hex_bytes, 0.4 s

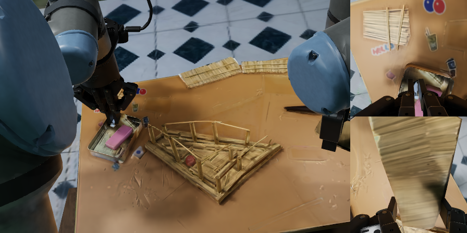R 176 589 475, -4 100 -8, -42 -9 -90, 55. L -212 679 635, 1 100 0, 99 -1 -15, 8. Camera 714, -9 74 67, 99 13 0

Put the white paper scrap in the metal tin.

8008008008008008008B78018007FB800800800BAA
